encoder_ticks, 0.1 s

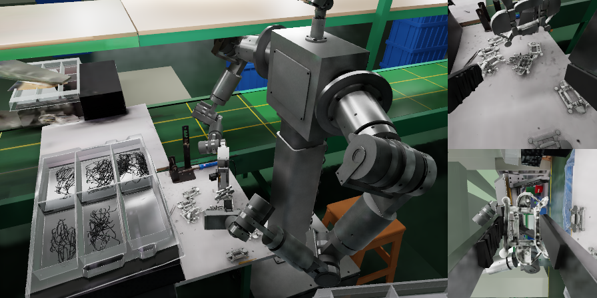R joints 117 -73 -145 -91 37 10 82, 297 82 170, 35 94 -1, -1 -1 -100, 39. L joints 70 88 -79 -109 -54 102 53, 318 153 139, -16 -81 -56, -97 24 -7, 94. Camera 608 947 985, -28 -78 -56, -94 34 0
3380,1221,401,1018,2468,2165,2986,39,2846,3045,1147,803,1433,3211,2647,94

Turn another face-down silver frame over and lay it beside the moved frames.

3380,1221,401,1018,2468,2165,2986,26,2879,3064,1114,801,1431,3182,2667,93
